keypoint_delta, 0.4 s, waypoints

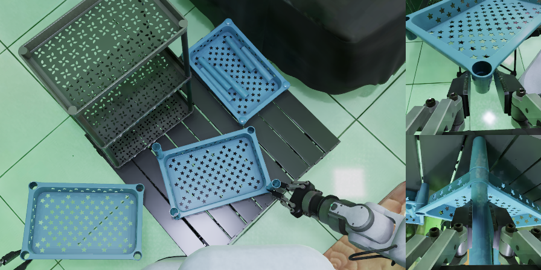R 180 1246 161, -62 69 37, -50 2 -87, 18. L -411 1149 -11, 55 64 54, 71 -1 -71, 24. Camera 1340, 0 97 24, 100 0 0

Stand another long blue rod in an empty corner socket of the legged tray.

R501501500509500517489500482 L500500500483500517517500483
